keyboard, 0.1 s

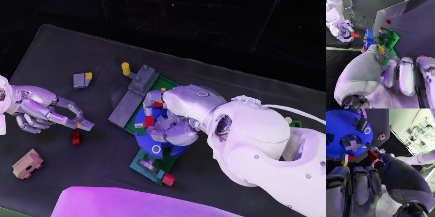R -26 517 192, -63 77 -6, 4 -5 -100, 19, tips -42 -80 197, -39 -106 197, -21 -75 99, -2 -79 92, 15 -87 82. L -218 629 228, 75 39 -54, -8 86 51, 57, tips -53 65 200, -53 135 201, -20 75 102, 0 77 96, 19 83 84. Camera 796, 0 92 40, 100 0 0

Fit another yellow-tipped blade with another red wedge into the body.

R> a1 f1 l1 x19 L> d1 r1 s1 x43
